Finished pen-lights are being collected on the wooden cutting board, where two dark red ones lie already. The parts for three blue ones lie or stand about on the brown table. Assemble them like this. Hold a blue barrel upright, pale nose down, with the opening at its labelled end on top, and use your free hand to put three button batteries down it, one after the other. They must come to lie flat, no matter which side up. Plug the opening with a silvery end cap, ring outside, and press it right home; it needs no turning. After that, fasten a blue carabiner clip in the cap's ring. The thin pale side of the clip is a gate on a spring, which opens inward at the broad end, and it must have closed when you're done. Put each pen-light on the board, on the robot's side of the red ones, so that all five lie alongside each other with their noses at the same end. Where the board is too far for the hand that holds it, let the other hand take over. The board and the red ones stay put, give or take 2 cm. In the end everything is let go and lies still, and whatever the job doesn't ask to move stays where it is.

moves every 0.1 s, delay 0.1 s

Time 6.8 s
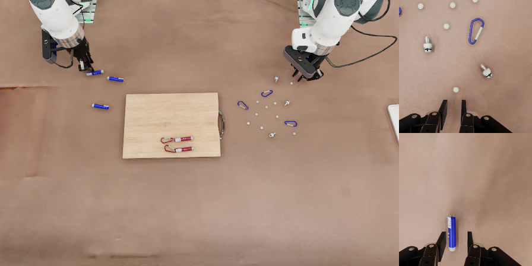C572 R399750398501600500483500598034e374591460 L589752388491599494437499578023e617592449

R498503500
R498501499
hold
hold
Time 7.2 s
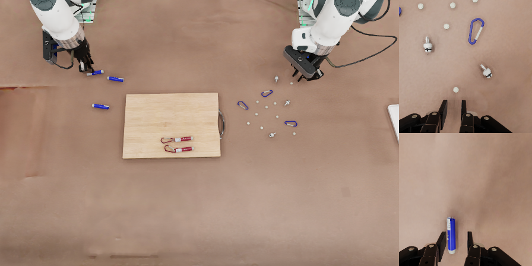C572 R399752398500600500483500599034e374591458 L589752388491599494437499578023e617592449

hold
hold
hold
R501504497500499500500
R502507493500497500500
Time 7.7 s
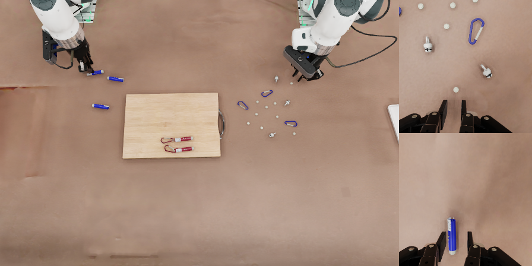C572 R399752398500600500483500599034e374591458 L589752388491599494437499578023e617592449

R503508493
R504510493
R505511493
R505509493
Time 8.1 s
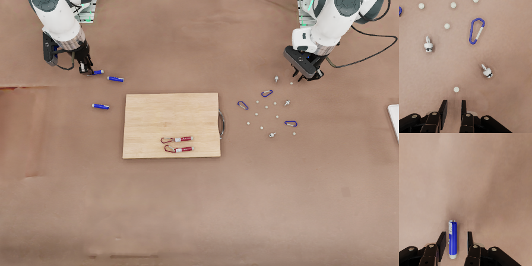C572 R399753397499600499481501598034e374592454 L589752388491599494437499578023e617592449

R505509494
R504509494
R503508495
R501508494
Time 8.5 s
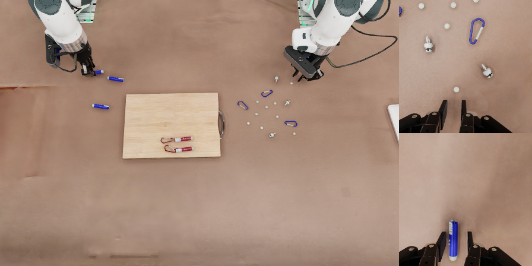C572 R400756397500600499480501598034e373593450 L589752388491599494437499578023e617592449

R500507494
R500505494
R500504494
R500502494
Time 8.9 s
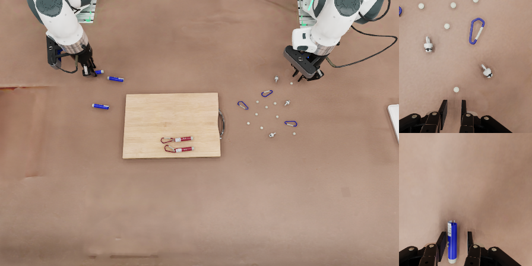C572 R400758397500600500480500598034e372594447 L589752388491599494437499578023e617592449

R500501494
R500501494
R500501494
R500501495
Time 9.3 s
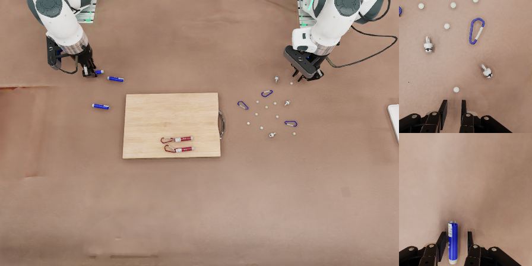C572 R400758396500600499481501598034e372594446 L589752388491599494437499578023e617592449

R501501497
R502501500
R502500501
R501500502
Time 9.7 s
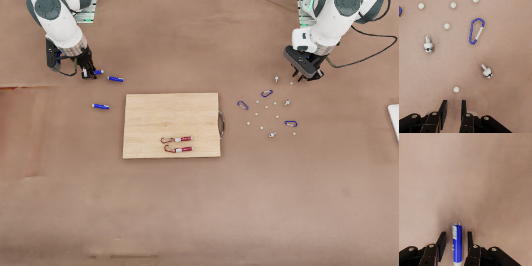C572 R400758395501600500482501598034e372594445 L589752388491599494437499578023e617592449

R501499502
hold
hold
R498499501
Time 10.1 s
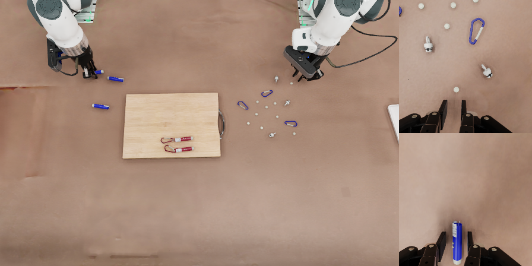C572 R400758395501600500481501598034e372594445 L589752388491599494437499578023e617592449

R498499501
R498499501
R498499501
R498499501500500501466
R498499501500500501466
R499499501500500501467
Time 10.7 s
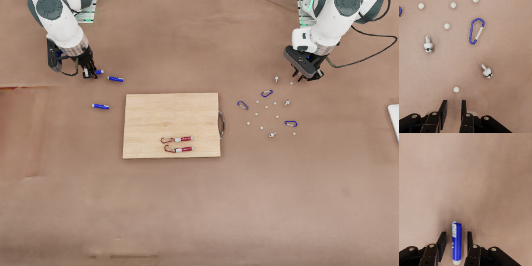C572 R400758395500600500480500598026e372594445 L589752388491599494437499578023e617592449

R499500500500500500483
R500500500500500500488
R500500500500500500488
R500500500500500500488
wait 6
R500487500
R500474500
